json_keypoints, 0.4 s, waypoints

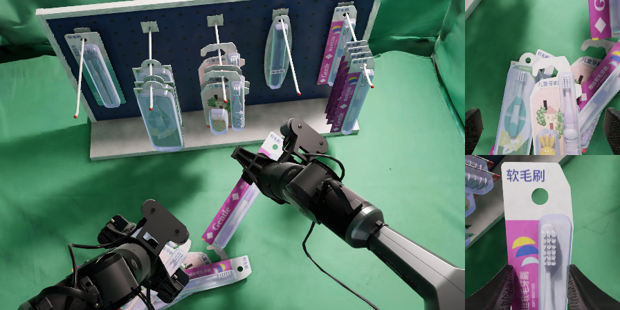R 371 -27 159, 51 31 -81, -37 -77 -52, 40. L 233 151 161, 49 -9 -87, -61 -75 -27, 98. Camera -8 4 908, 49 2 -87, 0 -100 -2
{"right": {"points": [309.9, -64.0, 256.0, 381.7, -4.4, 174.8, 359.7, -50.4, 143.6]}, "left": {"points": [173.8, 161.5, 265.1, 196.8, 106.6, 145.4, 268.5, 195.1, 176.9]}}

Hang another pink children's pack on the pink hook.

{"right": {"points": [290.2, -168.3, 277.4, 378.8, -104.2, 222.2, 382.2, -147.1, 199.4]}, "left": {"points": [205.0, 192.3, 250.3, 194.7, 130.2, 132.2, 261.2, 228.4, 134.3]}}
